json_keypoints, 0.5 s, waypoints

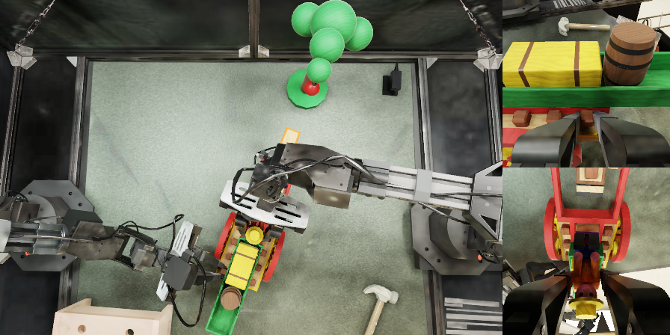R -14 -6 177, -47 16 -87, -30 -95 -2, 28. L -90 64 103, -30 -82 -49, -94 35 0, 11. Camera 14 -3 861, 15 1 -99, 1 -100 0
{"right": {"points": [42.8, -25.9, 280.4, -6.7, 16.5, 176.9, -21.1, -29.0, 176.1]}, "left": {"points": [-54.0, 161.8, 161.8, -104.5, 69.1, 102.5, -75.3, 58.4, 102.7]}}

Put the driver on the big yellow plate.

{"right": {"points": [45.1, -24.2, 281.8, -8.9, 3.2, 177.7, -14.8, -15.9, 177.7]}, "left": {"points": [-54.1, 161.8, 161.8, -99.5, 67.3, 102.6, -80.8, 60.4, 102.6]}}
